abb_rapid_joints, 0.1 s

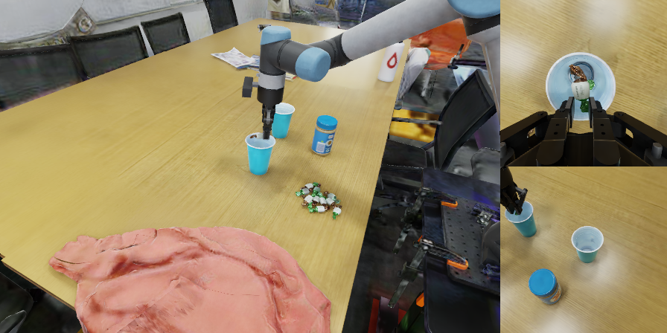R joints -192 -55 89 -125 -90 -44, 684 -11 150, 1 0 -100, 53 -85 1, 17. Camera 258 705 628, 45 -67 -59, -81 -58 4
MoveAbsJ [-192.2,-55.0,89.0,-124.5,-89.9,-44.4], vmax, fine, tool0;
g_MoveTo 17.3;

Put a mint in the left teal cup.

MoveAbsJ [-192.1,-52.8,89.8,-127.2,-89.9,-44.2], vmax, fine, tool0;
g_MoveTo 3.1;
